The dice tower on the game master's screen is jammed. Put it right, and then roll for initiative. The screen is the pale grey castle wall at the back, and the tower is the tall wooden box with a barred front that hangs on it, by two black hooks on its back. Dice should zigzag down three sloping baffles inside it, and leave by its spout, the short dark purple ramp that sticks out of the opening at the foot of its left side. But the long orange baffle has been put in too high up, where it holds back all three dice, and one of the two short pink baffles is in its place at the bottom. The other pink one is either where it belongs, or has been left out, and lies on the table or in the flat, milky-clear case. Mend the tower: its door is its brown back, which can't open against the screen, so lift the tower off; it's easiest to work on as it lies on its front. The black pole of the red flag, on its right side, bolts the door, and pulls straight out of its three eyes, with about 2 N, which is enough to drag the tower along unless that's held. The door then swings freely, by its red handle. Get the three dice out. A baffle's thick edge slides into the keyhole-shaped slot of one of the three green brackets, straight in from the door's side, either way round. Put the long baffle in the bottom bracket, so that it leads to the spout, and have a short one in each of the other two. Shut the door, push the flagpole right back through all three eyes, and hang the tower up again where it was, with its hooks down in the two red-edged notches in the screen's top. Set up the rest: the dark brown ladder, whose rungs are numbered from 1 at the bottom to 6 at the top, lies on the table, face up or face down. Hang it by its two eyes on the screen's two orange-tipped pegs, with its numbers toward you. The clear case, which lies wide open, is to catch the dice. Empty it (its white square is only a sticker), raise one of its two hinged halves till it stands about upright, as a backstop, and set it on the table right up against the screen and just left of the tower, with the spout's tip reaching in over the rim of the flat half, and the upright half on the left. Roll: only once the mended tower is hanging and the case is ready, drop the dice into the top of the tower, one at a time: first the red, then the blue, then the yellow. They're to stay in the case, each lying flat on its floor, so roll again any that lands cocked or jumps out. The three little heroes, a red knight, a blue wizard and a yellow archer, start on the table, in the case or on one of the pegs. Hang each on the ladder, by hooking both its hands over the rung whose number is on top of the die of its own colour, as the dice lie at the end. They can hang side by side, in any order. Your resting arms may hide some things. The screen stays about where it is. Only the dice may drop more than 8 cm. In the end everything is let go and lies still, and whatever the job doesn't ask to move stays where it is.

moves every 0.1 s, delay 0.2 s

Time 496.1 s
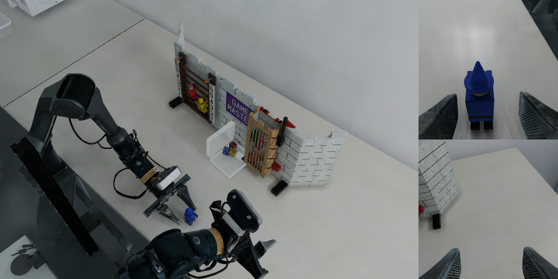C552 R530682328572556542551500414055 L488745366568540439434499425055

L504503503
L503502503
L502502503
L501501502
